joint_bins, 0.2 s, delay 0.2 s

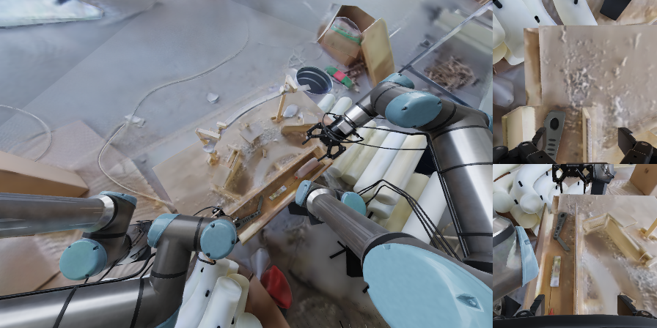R joints 62 -116 122 -65 -71 29, 243 -354 248, -28 52 -81, 88 47 0, 88. L joints -16 -91 124 -124 -88 -42, 22 32 120, 3 -2 -100, 89 45 2, 88. Camera 74 -3 765, 29 -13 -95, -17 -98 9

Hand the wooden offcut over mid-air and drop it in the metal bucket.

128 128 128 128 128 128 254 128 128 128 128 128 128 254
